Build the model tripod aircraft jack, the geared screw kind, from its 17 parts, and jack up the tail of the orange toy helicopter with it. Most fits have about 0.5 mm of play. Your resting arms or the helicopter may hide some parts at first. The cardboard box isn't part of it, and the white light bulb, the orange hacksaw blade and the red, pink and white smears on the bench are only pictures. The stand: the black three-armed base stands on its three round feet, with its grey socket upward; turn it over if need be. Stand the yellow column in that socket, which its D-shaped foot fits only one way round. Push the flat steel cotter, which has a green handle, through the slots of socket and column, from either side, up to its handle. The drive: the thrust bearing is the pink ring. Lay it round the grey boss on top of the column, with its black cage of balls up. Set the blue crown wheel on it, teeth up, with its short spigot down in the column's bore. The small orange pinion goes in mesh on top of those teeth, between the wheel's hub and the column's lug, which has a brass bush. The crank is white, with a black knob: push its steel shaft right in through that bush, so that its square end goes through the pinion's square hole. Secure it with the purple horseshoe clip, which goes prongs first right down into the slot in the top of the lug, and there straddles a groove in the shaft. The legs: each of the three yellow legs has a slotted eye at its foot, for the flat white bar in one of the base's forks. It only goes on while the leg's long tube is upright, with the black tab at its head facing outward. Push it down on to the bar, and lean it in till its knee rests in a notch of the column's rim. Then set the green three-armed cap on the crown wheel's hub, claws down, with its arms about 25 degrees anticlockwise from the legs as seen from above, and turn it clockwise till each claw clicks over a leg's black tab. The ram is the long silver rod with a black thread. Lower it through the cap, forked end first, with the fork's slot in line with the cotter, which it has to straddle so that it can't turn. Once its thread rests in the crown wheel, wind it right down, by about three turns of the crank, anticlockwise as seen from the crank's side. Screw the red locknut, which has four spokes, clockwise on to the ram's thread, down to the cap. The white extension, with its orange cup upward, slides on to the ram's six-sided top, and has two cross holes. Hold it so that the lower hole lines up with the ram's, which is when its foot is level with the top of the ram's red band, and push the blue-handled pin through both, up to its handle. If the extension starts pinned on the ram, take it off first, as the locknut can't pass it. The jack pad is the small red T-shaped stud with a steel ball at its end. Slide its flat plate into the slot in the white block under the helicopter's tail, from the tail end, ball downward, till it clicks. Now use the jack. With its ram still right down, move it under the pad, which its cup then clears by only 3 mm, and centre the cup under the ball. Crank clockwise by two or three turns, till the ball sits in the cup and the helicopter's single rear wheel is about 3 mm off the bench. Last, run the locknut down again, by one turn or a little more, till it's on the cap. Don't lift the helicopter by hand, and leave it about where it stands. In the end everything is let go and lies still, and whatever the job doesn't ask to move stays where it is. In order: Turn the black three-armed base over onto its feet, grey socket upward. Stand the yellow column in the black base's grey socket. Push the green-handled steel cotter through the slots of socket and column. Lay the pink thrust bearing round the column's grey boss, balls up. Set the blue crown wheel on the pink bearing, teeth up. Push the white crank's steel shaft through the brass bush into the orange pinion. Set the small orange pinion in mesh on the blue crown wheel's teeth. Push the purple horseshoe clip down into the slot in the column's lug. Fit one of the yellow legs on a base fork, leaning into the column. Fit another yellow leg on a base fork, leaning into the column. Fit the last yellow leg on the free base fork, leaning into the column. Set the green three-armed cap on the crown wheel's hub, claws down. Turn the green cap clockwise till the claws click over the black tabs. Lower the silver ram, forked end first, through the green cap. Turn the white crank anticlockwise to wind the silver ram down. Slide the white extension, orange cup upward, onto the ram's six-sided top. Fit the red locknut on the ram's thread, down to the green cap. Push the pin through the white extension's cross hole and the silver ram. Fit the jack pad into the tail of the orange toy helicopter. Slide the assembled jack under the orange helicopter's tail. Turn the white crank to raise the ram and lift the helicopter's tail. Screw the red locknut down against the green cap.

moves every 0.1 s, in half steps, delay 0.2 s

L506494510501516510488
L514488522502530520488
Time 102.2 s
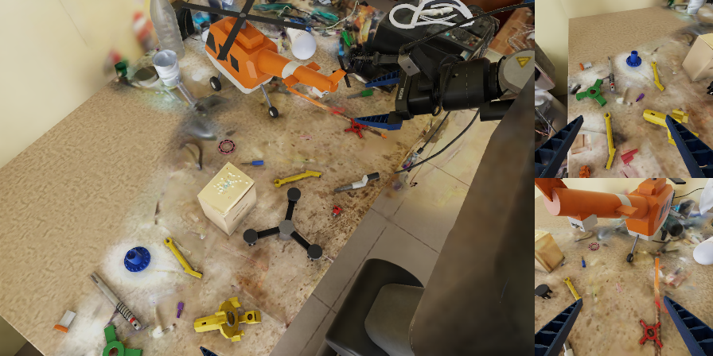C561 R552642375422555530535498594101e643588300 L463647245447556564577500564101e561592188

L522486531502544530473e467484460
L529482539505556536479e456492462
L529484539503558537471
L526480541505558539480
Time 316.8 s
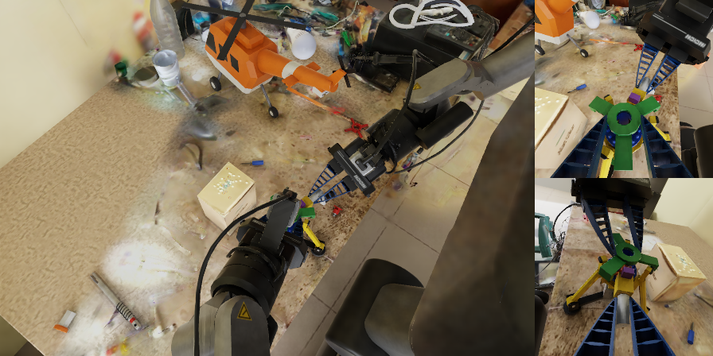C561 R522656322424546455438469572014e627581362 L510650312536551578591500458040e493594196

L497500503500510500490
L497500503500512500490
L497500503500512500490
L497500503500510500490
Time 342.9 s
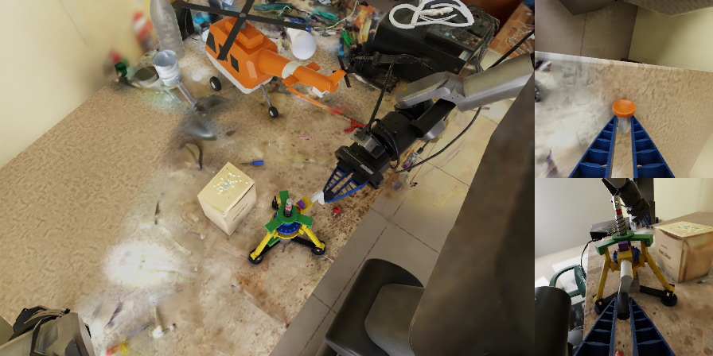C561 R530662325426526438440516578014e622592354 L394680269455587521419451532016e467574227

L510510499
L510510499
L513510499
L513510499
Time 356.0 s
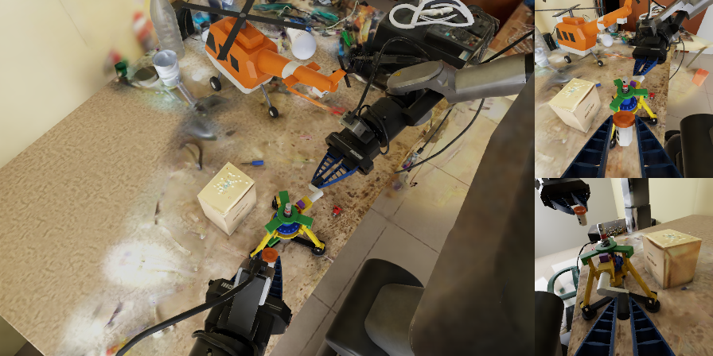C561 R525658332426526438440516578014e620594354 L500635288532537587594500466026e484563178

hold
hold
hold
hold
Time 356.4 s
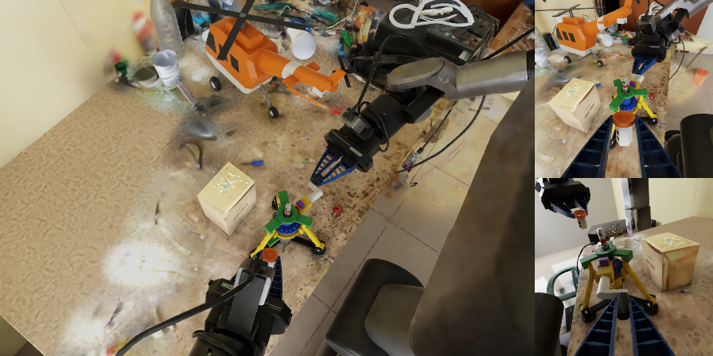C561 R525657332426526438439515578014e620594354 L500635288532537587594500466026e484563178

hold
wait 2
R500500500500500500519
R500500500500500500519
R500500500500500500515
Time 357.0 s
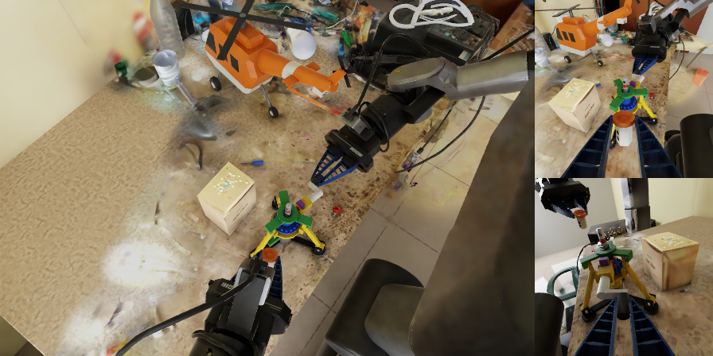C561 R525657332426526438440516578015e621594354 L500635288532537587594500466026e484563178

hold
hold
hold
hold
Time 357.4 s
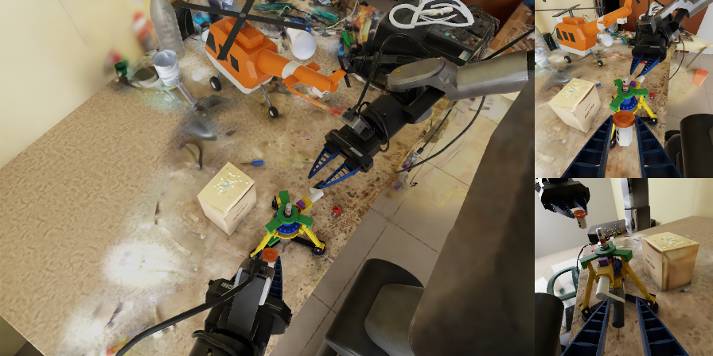C561 R525657332426526438440516578031e621594354 L500635288532537587594500466026e484563178

R515500511
R533500522
R560516546510494494508
R577528566519486488508
R583536584531480483508
R578540591537478481500
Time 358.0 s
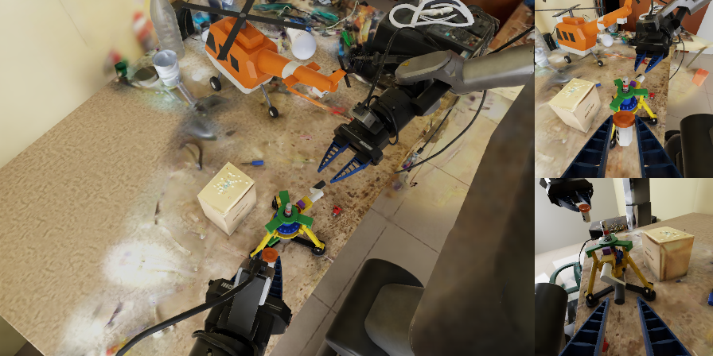C561 R531658336427528437439515578034e622592355 L500635288532537587594500466026e484563178

R569538599538476480500
R563534604537474478500
R551528615538474480500
R544526619538474480500
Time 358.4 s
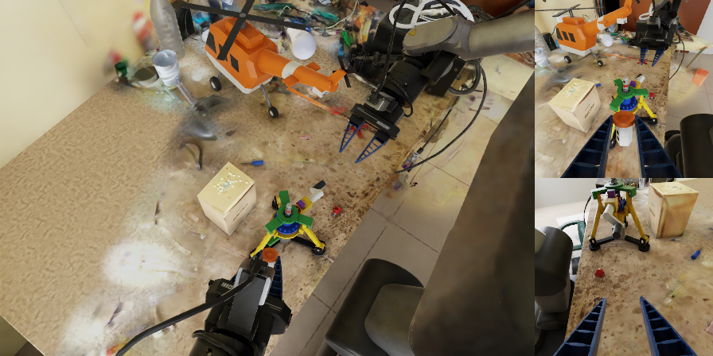C561 R549667357445555437427506569041e620583365 L500635288532537587594500466026e484563178

R540526620538476480500
R538524618538476480500
R531518595529480482500
R521512572521484487500
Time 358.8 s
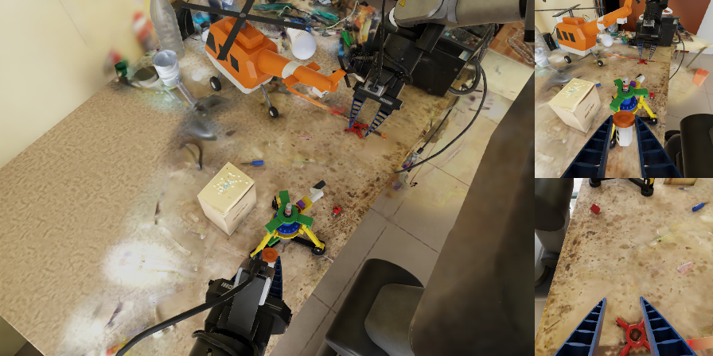C561 R559673377463576446418501557041e613578372 L500635288532537587594500466026e484563178

R506506534510492494500
R498500510
hold
hold
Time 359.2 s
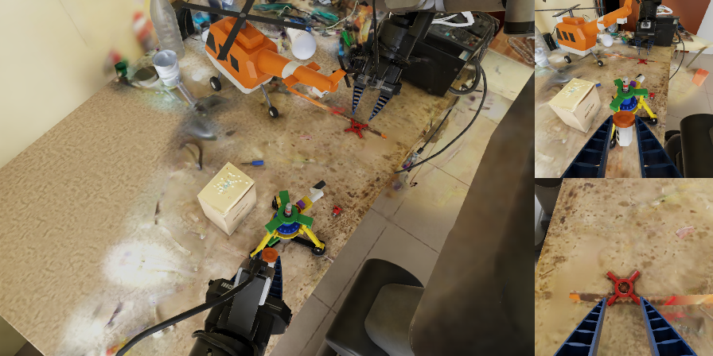C561 R564676392477587456412501548041e605577375 L500635288532537587594500466026e484563178

hold
R496514493
R491532484
R488534481
R490526485
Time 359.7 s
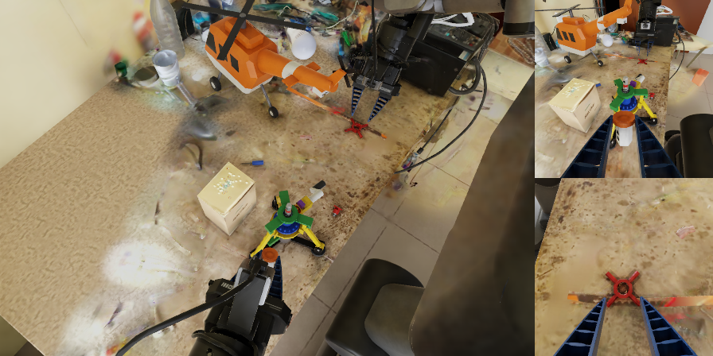C561 R563677392477587456412501548041e605577375 L500635288532537587594500466026e484563178

R492518491
R495516491
R499508496501500501460
R499502499501500501460
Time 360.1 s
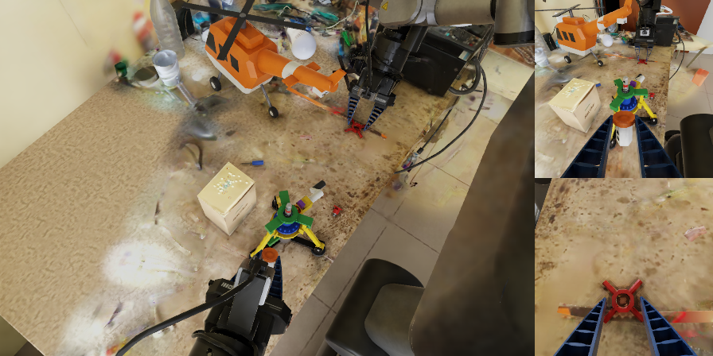C561 R562683389477587456412501548041e602581373 L500635288532537587594500466026e484563178

R501500499500500500472
R501502499500500500474
R501502499500500500474
R501500499500500500474
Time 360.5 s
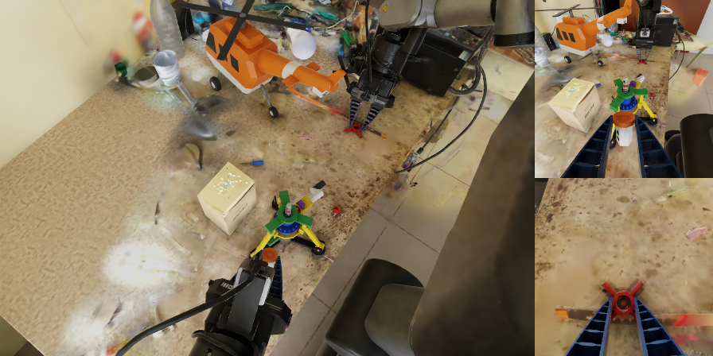C561 R561683388476587456412500548026e602581373 L500635288532537587594500466026e484563178

hold
hold
hold
hold
hold
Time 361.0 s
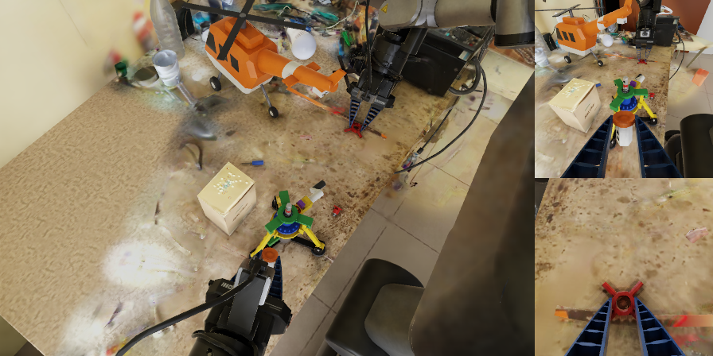C561 R561683388476587456412500548026e603580373 L500635288532537587594500466026e484563178

hold
R500484500
R500466500
R492450461491496502490
R484442421480492504490
R478444391474488507490
R479448385474488507490
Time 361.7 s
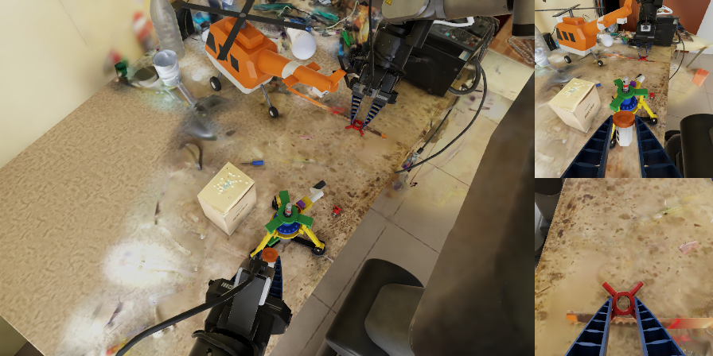C561 R560677386476586455412501548026e608577375 L500635288532537587594500466026e484563178

R475452381478494511490
R470452382482500516490
R465456382490506522490
R459458384496512525490
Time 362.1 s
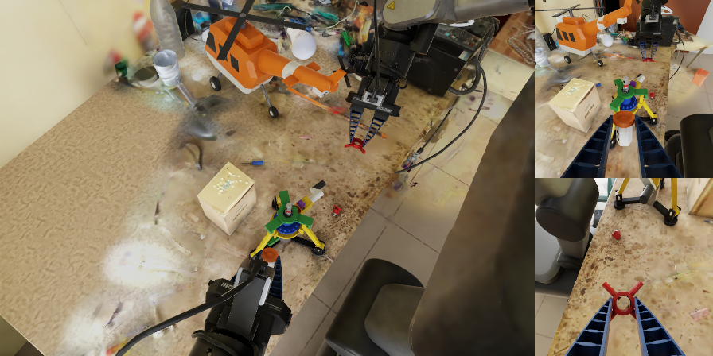C561 R554666363474575439409503542026e615574374 L500635288532537587594500466026e484563178

R456454384500516530490
R453454387505518533490
R451446391507506529490e541498471
R450436395508496525490e513502488
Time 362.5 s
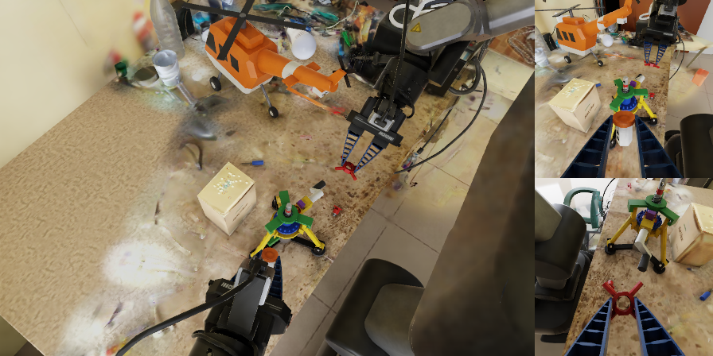C561 R544657341455567440414487550026e627570370 L500635288532537587594500466026e484563178

R437422411512480519490
R444414413513466512490
R435404432521450508490
R436402437523442501490
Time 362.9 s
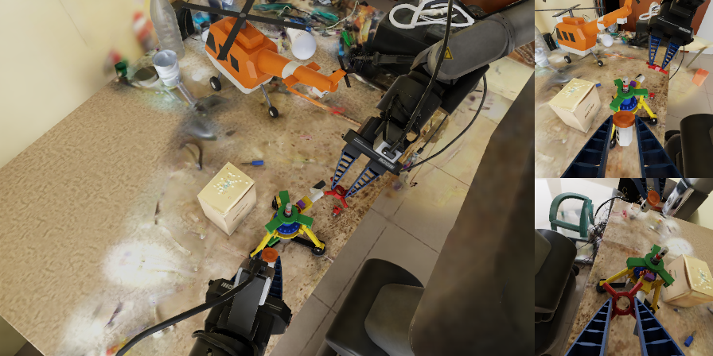C561 R534646321445562444417471548026e630569368 L500635288532537587594500466026e484563178

R427424460527438495490
R428452473529438485490
R428498497530444473490
R431530513532450466490
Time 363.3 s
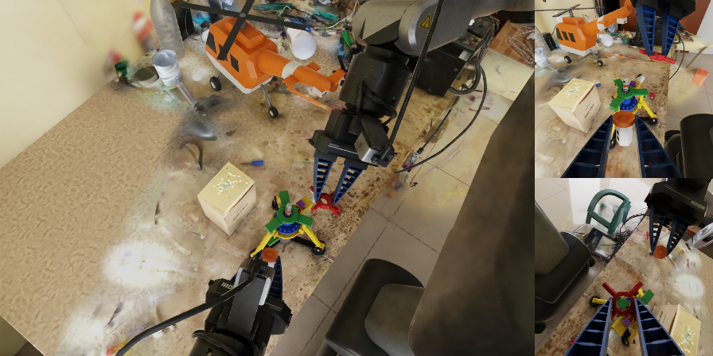C561 R523630309470572437405469509026e605573377 L500635288532537587594500466026e484563178

R449544518527464468490
R461540516520474474490
R482524510511488485490e437472481
R494506502504496496490e477474499
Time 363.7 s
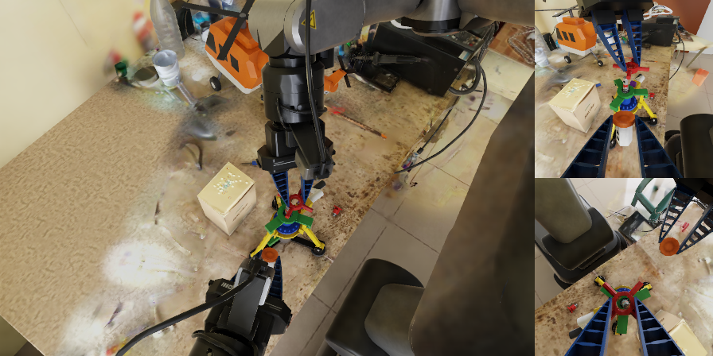C561 R511635311511586450405495470026e565573372 L500635288532537587594500466026e484563178

R500500506
hold
hold
hold
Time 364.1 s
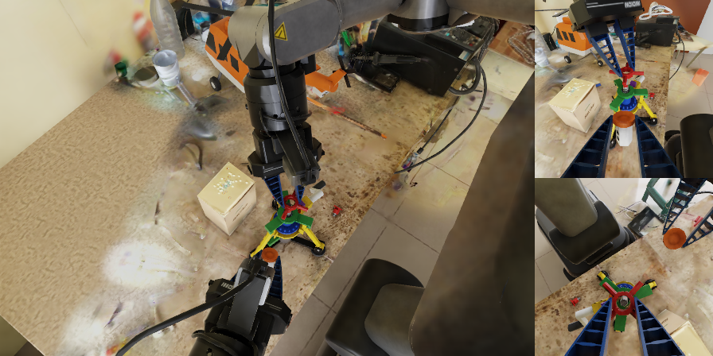C561 R510637311516587454406500467026e558570370 L500635288532537587594500466026e484563178

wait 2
R499504501
R499508501499502499490
R500512500
R501514499e494476508
R503514497e491468508
R499510508
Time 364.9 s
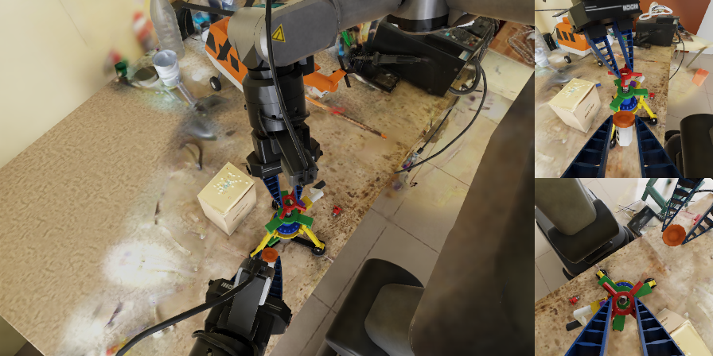C561 R509638312516587454406499467026e558570370 L500635288532537587594500466026e484563178

R500510503
R500510500
R500510500e493480504
R503512500e493476504
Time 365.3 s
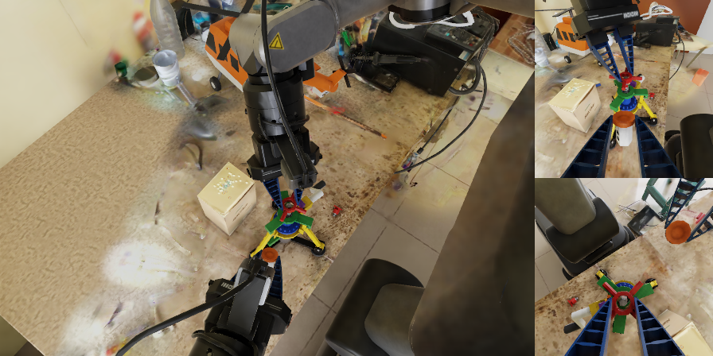C561 R509640311516587453406500467026e557566371 L500635288532537587594500466026e484563178

R501510507
R500508503
R499508501
R500510500
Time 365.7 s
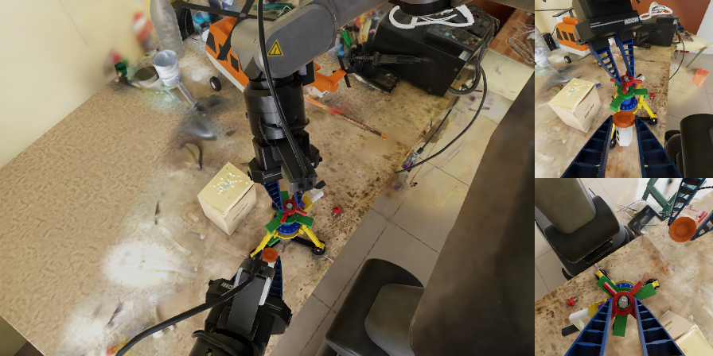C561 R509642311516587453406500467026e556564371 L500635288532537587594500466026e484563178

R501512499e494490500
R501512499e494488500
R500506503
hold
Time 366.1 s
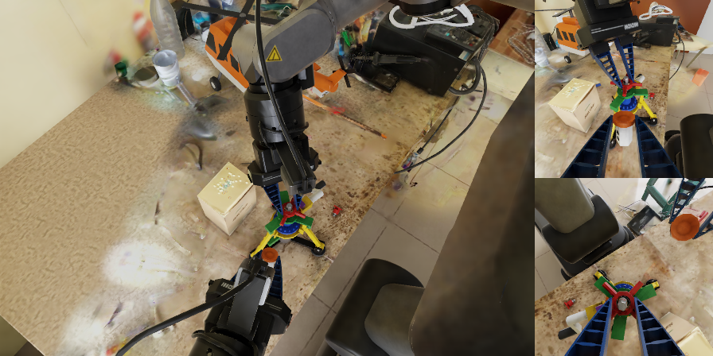C561 R509644311516587453406500467026e555564371 L500635288532537587594500466026e484563178

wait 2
R500502500
R500506500
R500510500
R501512499
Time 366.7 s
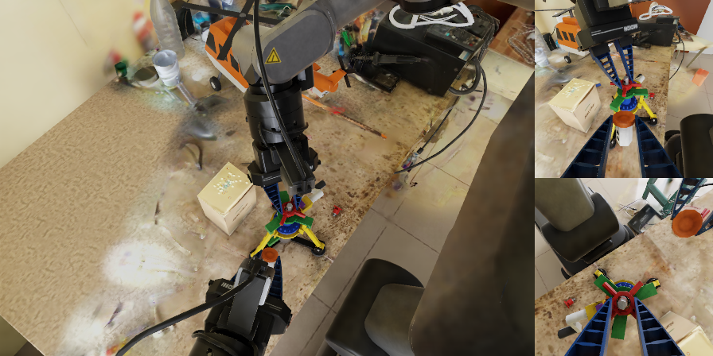C561 R509645311516587453406500467026e555563371 L500635288532537587594500466026e484563178

R503510500
R503506500500500500514
R501504499500500500505
hold
